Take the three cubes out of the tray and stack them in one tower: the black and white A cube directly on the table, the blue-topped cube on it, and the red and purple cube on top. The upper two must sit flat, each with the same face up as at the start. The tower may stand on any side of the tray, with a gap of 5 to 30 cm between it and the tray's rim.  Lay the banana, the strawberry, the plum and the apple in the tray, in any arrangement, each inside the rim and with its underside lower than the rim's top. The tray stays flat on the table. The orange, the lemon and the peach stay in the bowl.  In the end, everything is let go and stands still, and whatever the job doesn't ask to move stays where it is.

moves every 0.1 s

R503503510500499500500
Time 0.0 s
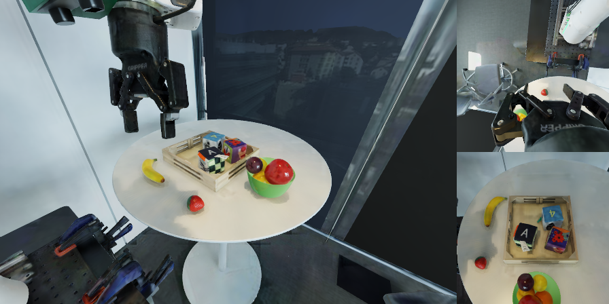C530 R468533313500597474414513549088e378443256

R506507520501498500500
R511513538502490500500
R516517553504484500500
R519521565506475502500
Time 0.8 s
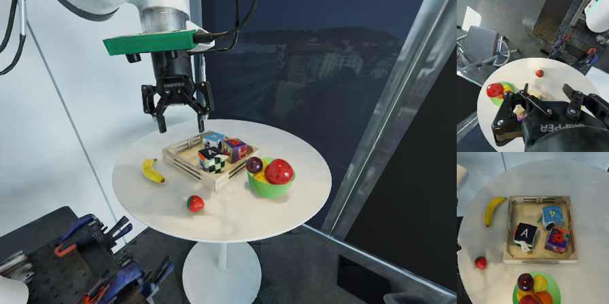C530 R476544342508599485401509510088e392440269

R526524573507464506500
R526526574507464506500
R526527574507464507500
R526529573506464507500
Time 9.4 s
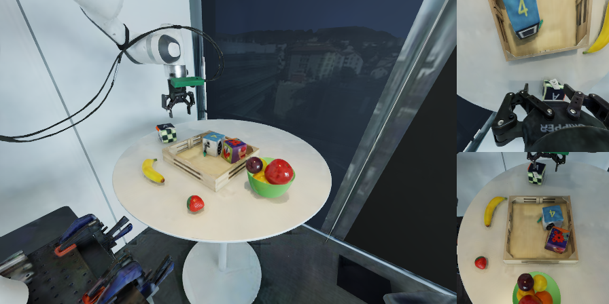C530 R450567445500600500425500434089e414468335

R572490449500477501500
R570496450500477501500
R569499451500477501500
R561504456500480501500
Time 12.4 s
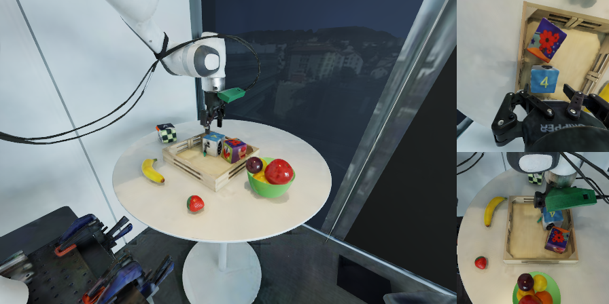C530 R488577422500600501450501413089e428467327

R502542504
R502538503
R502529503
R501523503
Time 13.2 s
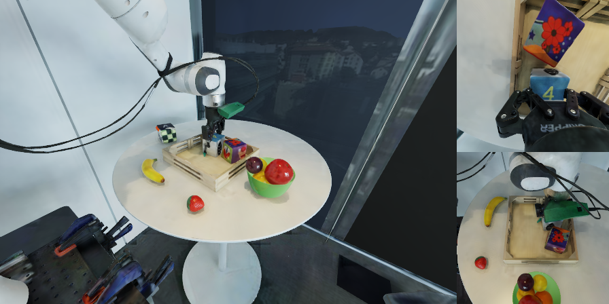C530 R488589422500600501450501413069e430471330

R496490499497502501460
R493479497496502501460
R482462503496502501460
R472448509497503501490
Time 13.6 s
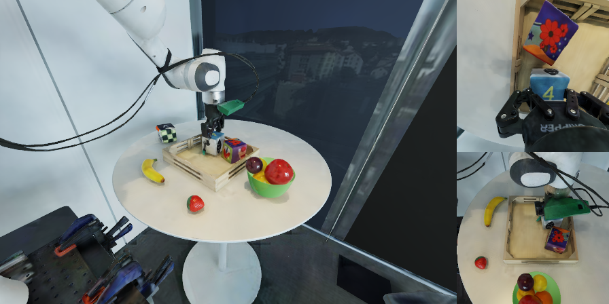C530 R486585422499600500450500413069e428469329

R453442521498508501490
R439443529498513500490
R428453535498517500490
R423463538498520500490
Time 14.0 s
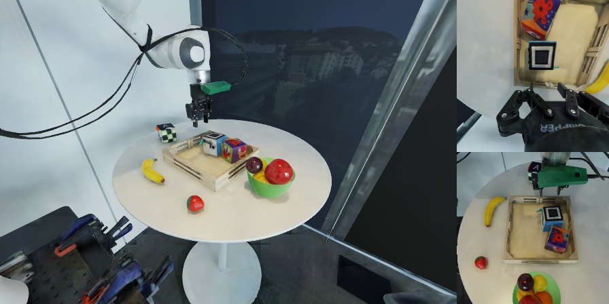C530 R470569431499600501442501419063e421464328

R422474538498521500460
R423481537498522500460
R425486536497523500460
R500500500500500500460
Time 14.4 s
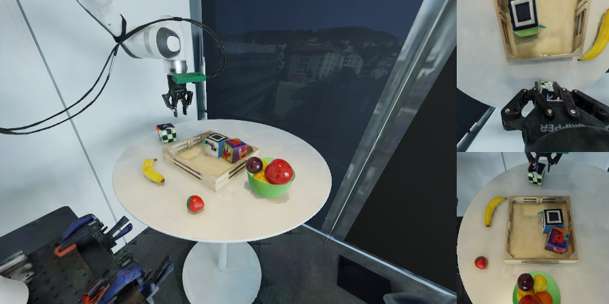C530 R446563442499600502429501430040e413463330

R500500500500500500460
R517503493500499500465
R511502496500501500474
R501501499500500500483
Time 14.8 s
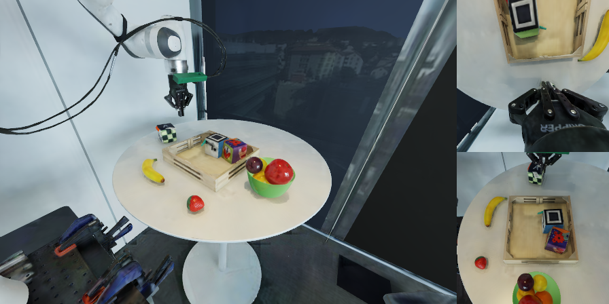C530 R449563441499600502429501430004e414463330

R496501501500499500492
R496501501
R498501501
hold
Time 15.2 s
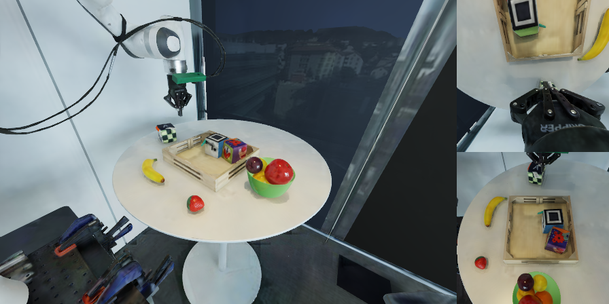C530 R448563442499600502429501429000e413463330

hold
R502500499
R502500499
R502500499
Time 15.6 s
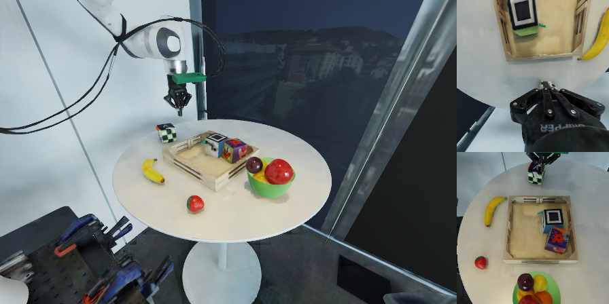C530 R448563442498600502429500430000e414463330

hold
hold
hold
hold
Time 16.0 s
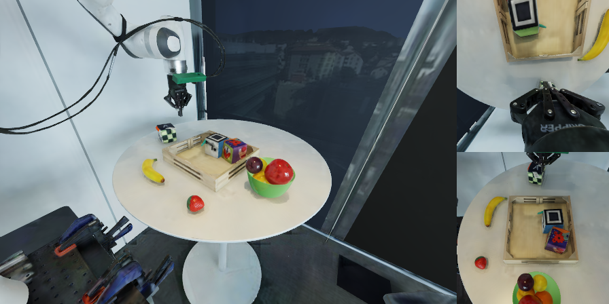C530 R448563441499600502429501429000e414463330

hold
hold
R509501495501501501540
R518501491501500501540
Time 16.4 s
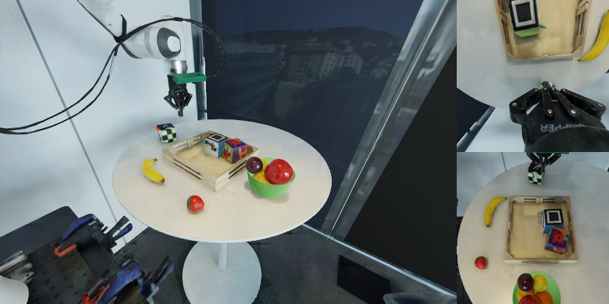C530 R449563441499600502429501429007e415463329

R533502482505499506540
R543502476509497510540
R552502469514496516540
R559501463517496520540
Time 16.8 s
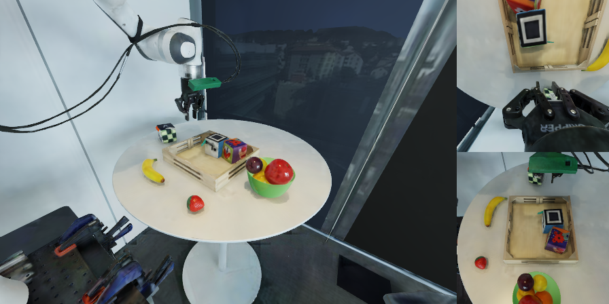C530 R464565435490599510431501427042e421462325

R561500461518495523540
R562500462519494523540
R559502466520494524534
R555506470519493524525
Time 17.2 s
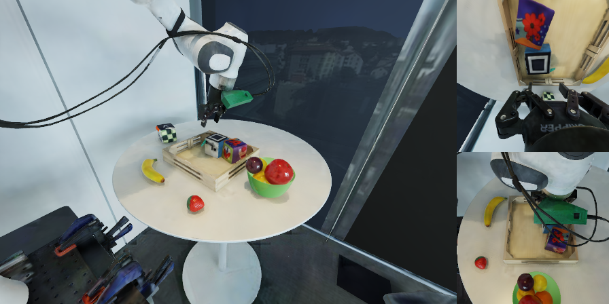C530 R485566420470592526434500425076e434462316

R548512479517494521517
R544515488514495518508
R531518500510496513500
R519519508507497509500
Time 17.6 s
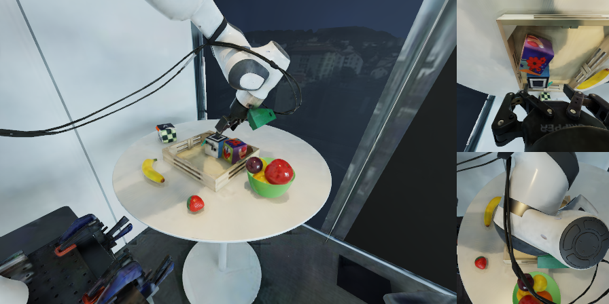C530 R499572410457584534437499423089e445469312

R507512514505497506500
R500504516504498505500
R498496515504498504500
R498493512504498504500
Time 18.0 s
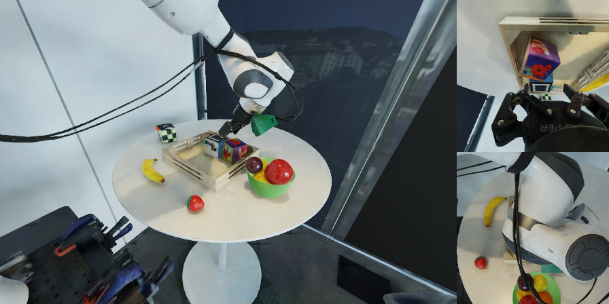C530 R500576411456583535438500422089e448473313

R498493510503498504500
R498495508503499504500
R499497507502499503500
R500500505
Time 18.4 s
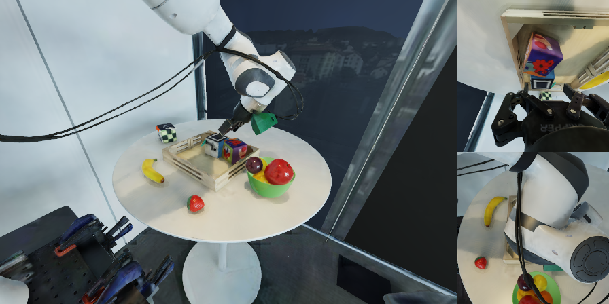C530 R500574413453580536438500421089e449474313

R501502503
R501502501
hold
hold
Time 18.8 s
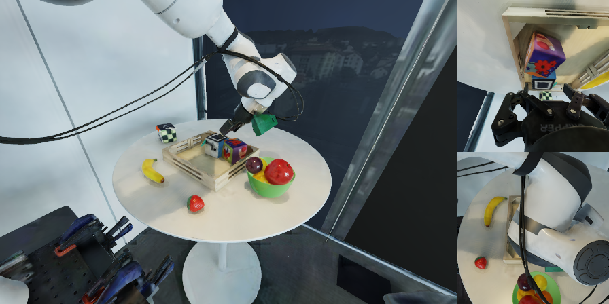C530 R500574414452580537439500421089e450475314

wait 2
R499499499
R499499498
R499499498
R499499498
R496506502
R492514505500498500500
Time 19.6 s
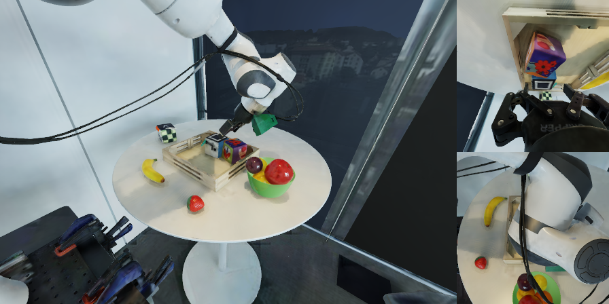C530 R500575414452580536439500421089e449476314

R487522509
R485530511
R486532512
R488531512
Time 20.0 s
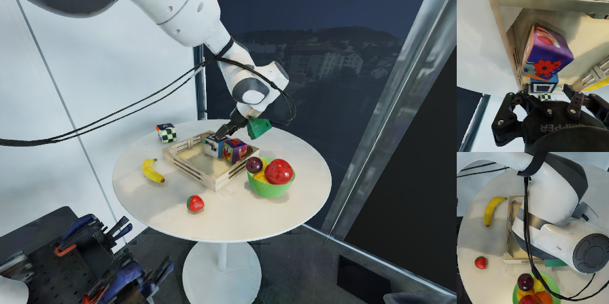C530 R495581416451580534441498419089e449478317

R490526511
R492522510
R496515507
R498510505
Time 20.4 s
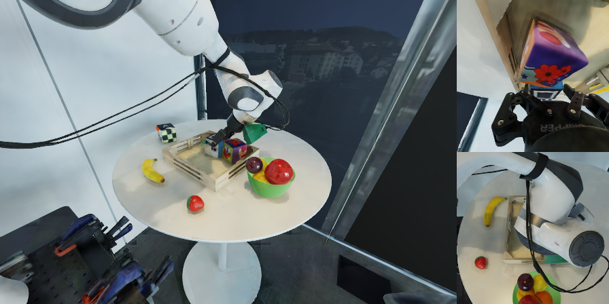C530 R493586418451580534441498419089e450480318

R500506504
R500504504
R500504504
R500504503
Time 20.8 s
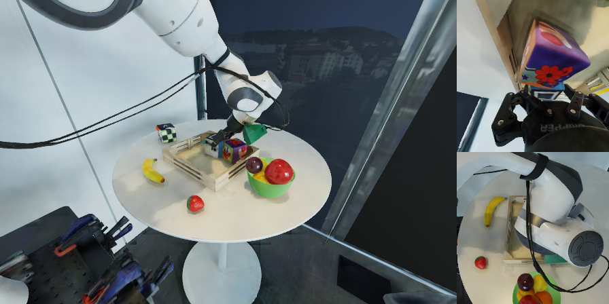C530 R493586419451580534441498419089e450480319

R500504503
R499503501
hold
hold
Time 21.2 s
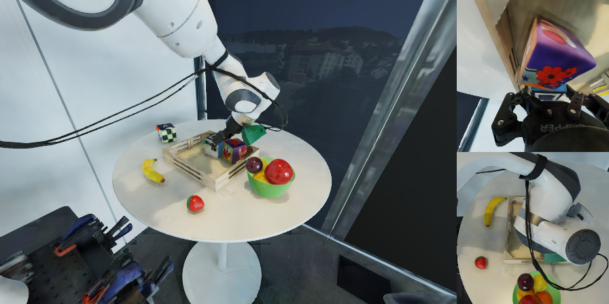C530 R492587419452580535440500420089e450480319

hold
hold
hold
hold
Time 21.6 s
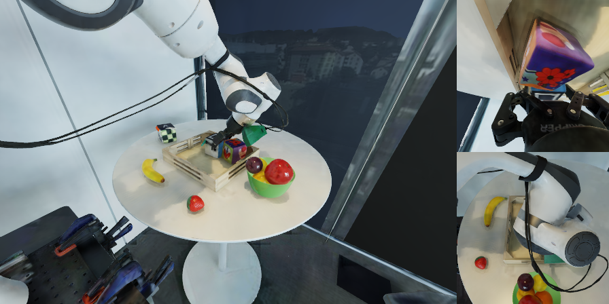C530 R493587419452580536440500420089e450480318

hold
hold
R499500500500500500460
R500500500500500500460
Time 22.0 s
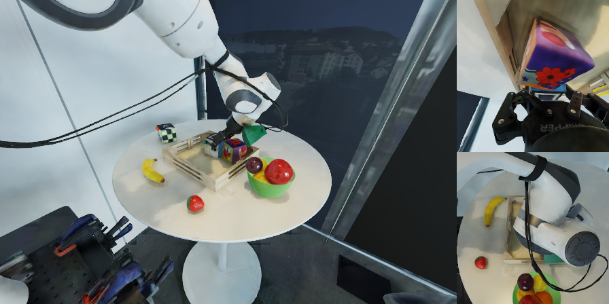C530 R493587419452580536440500420081e450480318

R500500500500500500460
R500500500500500500460
R500500500500500500460
R500500500500500500460
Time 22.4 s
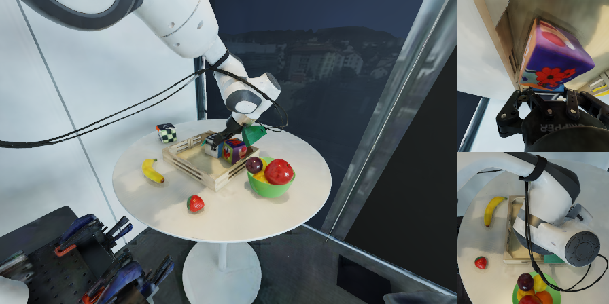C530 R493587419452580536440500420068e450480318

R500500500500500500460
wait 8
R497489499499500501490
R493478498
R481461503497499500490
R469447508496498499490
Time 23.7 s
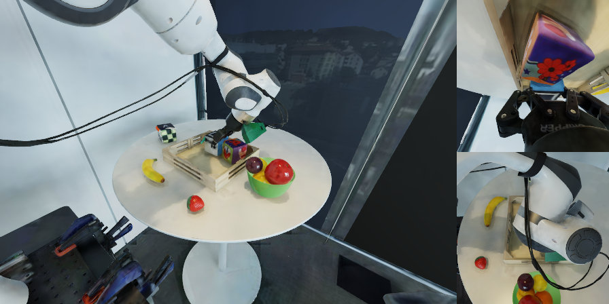C530 R491583421452580536441501419067e448478318

R459446511492492492490
R454452512487486484490
R454464511484481476490
R457474510483479472490
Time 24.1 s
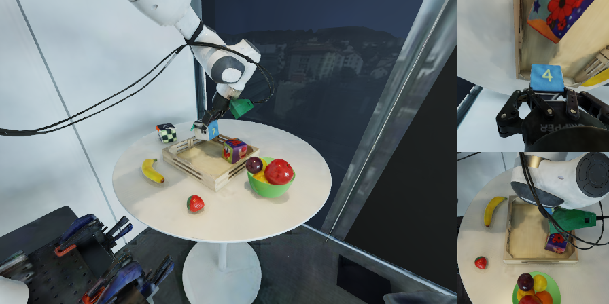C530 R481571427457586527451503413067e441471320

R462481508484478470490
R468485506485479468490
R472487505487479467490
R473487506490480466490
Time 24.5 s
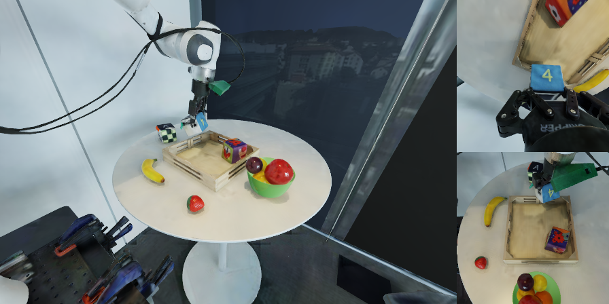C530 R466566433483598504479501402067e427465326

R473487508494480465490
R473487509496480465490
R472487509499479465490
R472486510501479465490
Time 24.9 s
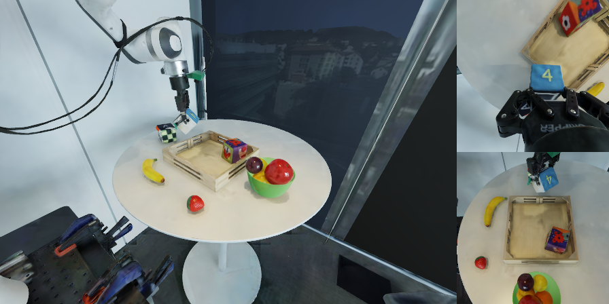C530 R455564438515599500504499400067e415461327

R472486510504479466490
R471485511506479466490
R470485512508479467490
R469485512511479468490
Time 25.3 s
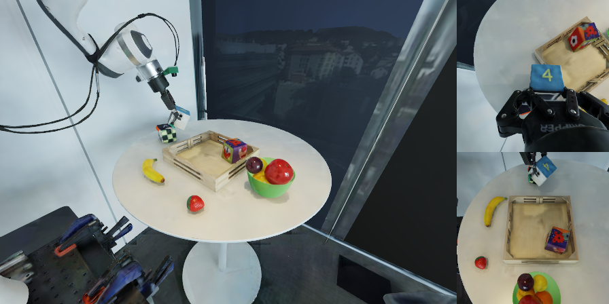C530 R444562443545589511528498404067e405458326

R468485514513478469490
R467485514515478470490
R462488516516480474490
R457490519516482478490
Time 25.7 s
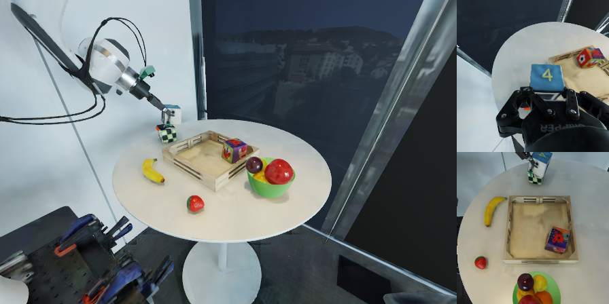C530 R434561448562572530547496412067e399456325

R463497518513488486490
R472502516509494492490
R487501513507498496490
R499498512506500497490
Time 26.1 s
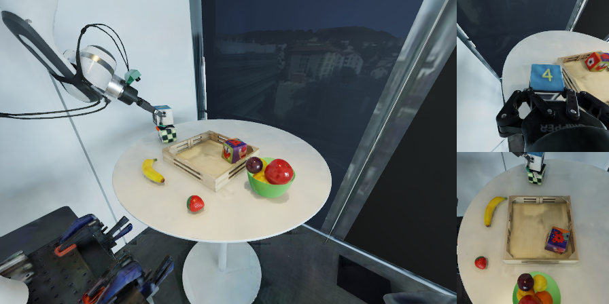C530 R422564450564564542557497418067e394456326

R505494511506501497490
R505491511506501497490
R504490511505501498490
R502491511505501498490
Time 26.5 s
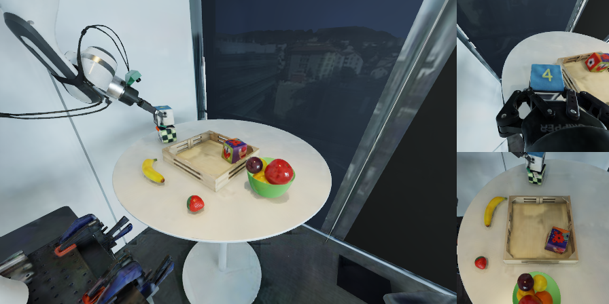C530 R423564451565563543557497418068e394457327

R502492510505501498490
R501494508503501498490
R501498505
R501500502
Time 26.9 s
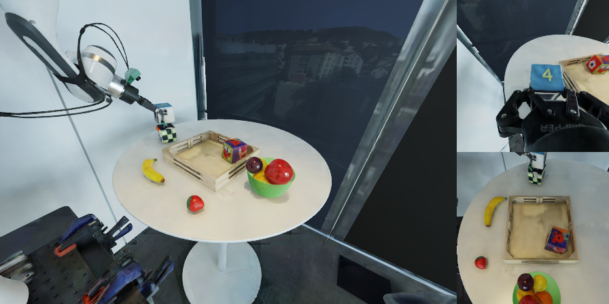C530 R423562453566560545557499418068e393457327

hold
hold
hold
hold
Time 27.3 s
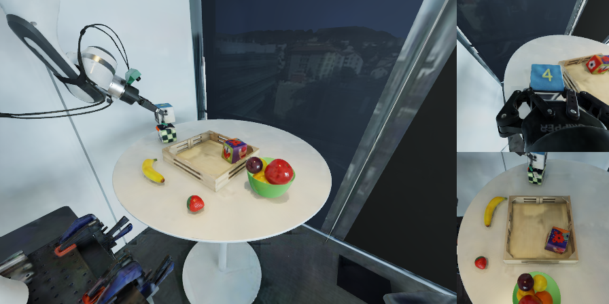C530 R424562453567560544556499417067e393458328

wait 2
R498505499
R497511498
R496515498
R496518498
R497517498
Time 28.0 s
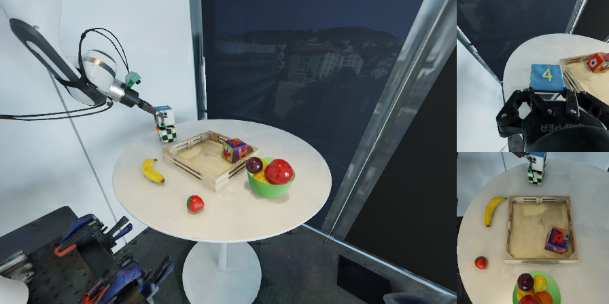C530 R423565453567560544556498417067e393458329

R498516498
R499510499
R500506500
R500503500
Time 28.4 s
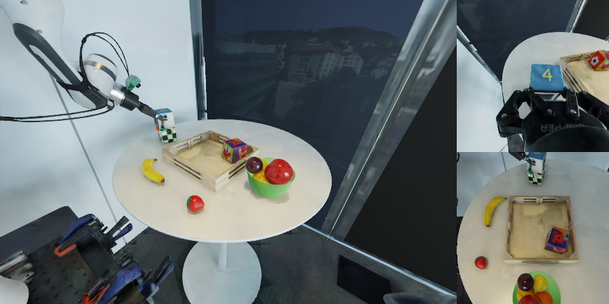C530 R422569453567560544556498417067e393460330

R500503500
R500503500
R500503500
R500502500
R500502500
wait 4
R500501500500500501522
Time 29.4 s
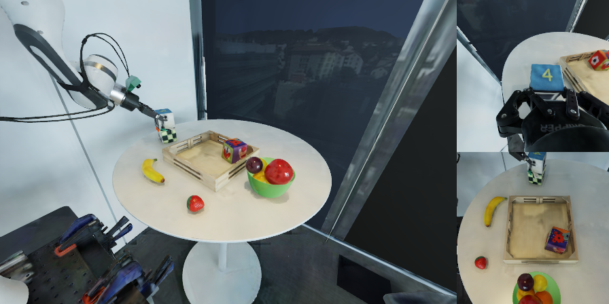C530 R422569453567560544556498417067e393460331

R500501500500500501522
R500501500500500501522
R499500500500500501514
R499499501501499501506
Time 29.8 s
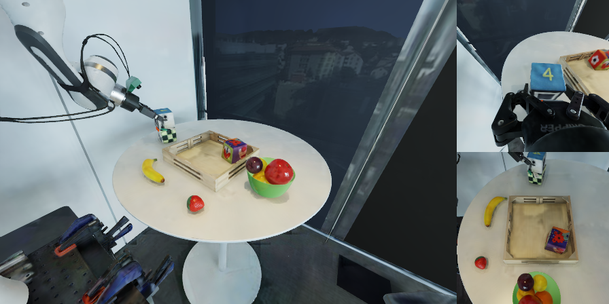C530 R423570452567560544556498417089e393460331

R499498501
R499498501
R499498500
R500498500
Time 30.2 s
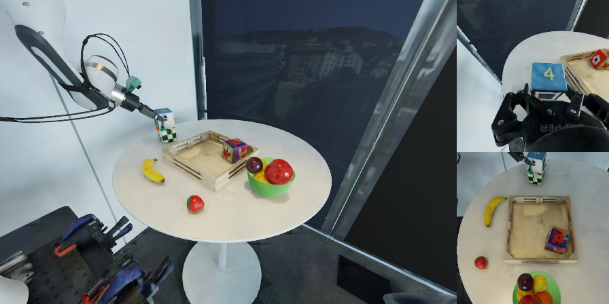C530 R422570453566560544556499417089e393460331

R500498499
R500498499
R500498499
R500498498
R500498498
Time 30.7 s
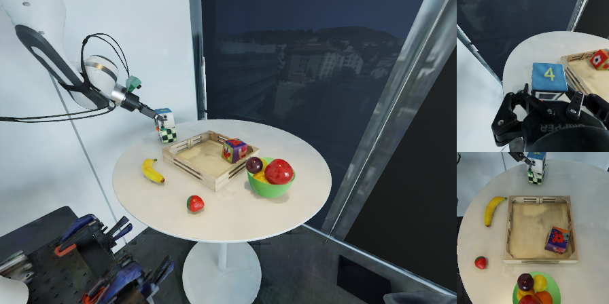C530 R422569453566560545556500417089e393460331

R500499498
R501499498
R501489495498500500500
R501479492
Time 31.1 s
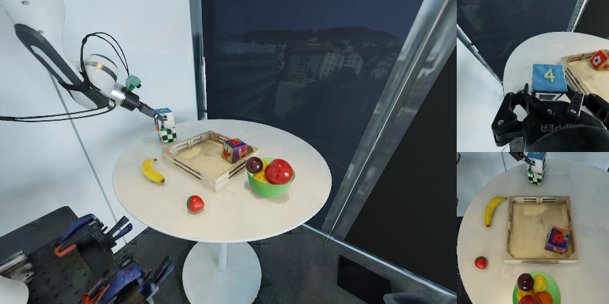C530 R422568453566560545557500418089e393459330

R510462488497501500500
R518449483496502501500
R535452474493511505500
R548459467492518509500
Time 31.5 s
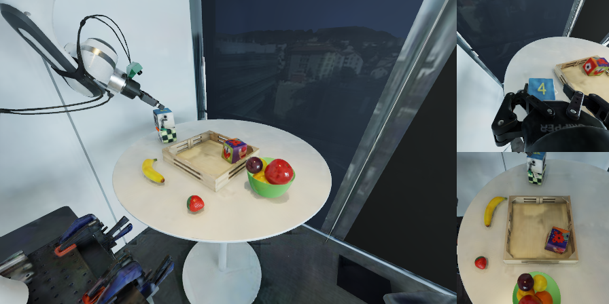C530 R427556452567560544554501416089e394455324

R555478464491525513500
R555494465490529516500
R552507467491531518500
R549514471491532519500
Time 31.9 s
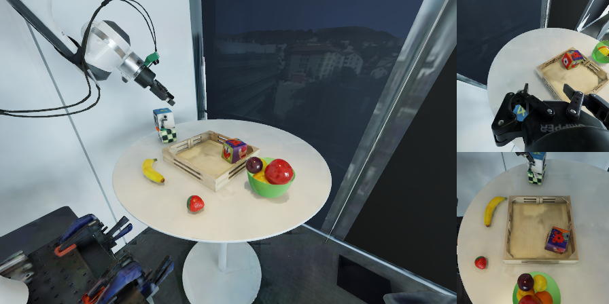C530 R447549440566573519524503403089e399452320

R548517474493532520500
R547520477494531521500
R547521479496531522500
R546521480498531522500
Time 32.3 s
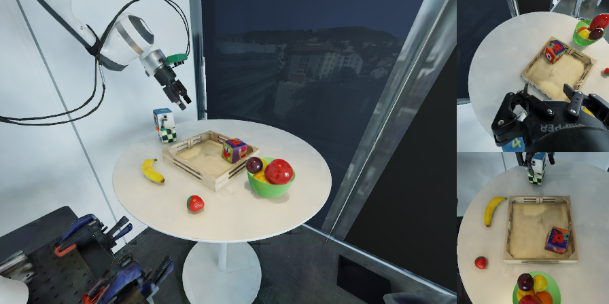C530 R463552430553585498490504401089e405454322

R546521481500531522500
R545521482501531523500
R543521482503531522500
R543521483505531522500
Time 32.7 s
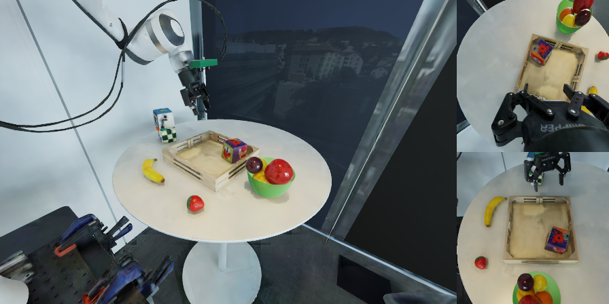C530 R480555422534593488457503410089e414458324

R542522484508531521500
R541522484509531521500
R541524484511532519500
R541525485512532519500
